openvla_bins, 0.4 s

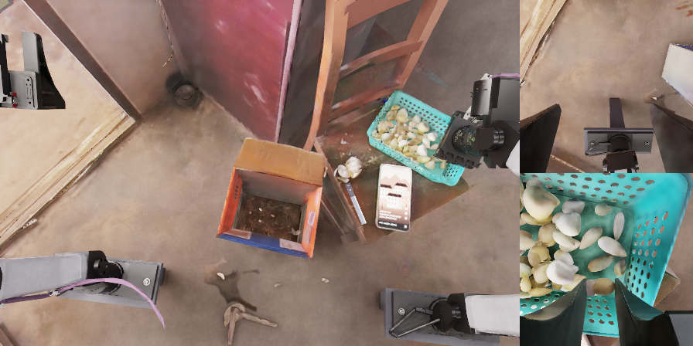R 419 -42 707, 24 -10 97, 90 39 -18, 26. L -364 -120 496, 9 -19 98, 99 8 -7, 87. Camera 735, -4 -28 -96

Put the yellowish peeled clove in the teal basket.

135 132 136 129 127 128 55 128 128 128 128 128 128 255
